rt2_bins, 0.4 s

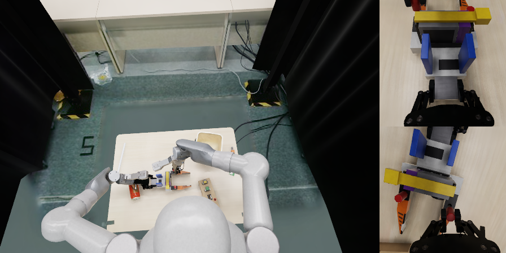R 400 82 86, -8 25 -97, 96 26 -1, 14. L 351 212 27, 1 -77 -63, -100 -1 1, 36. Camera 48 -8 1299, 46 -1 -89, -6 -100 -2

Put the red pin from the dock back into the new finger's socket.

0 128 128 123 128 128 128 255 128 128 128 128 128 128 255
